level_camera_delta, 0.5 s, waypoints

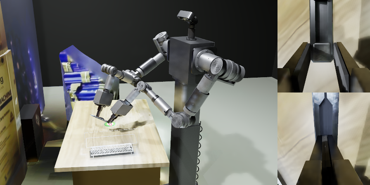R -262 767 1676, -33 89 -31, 39 43 81, 0. L -179 788 1629, -65 75 -10, 39 44 81, 21. Camera 867, 0 34 94, 100 0 0

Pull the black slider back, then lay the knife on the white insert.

R521504488499499499500 L500500500500500500479
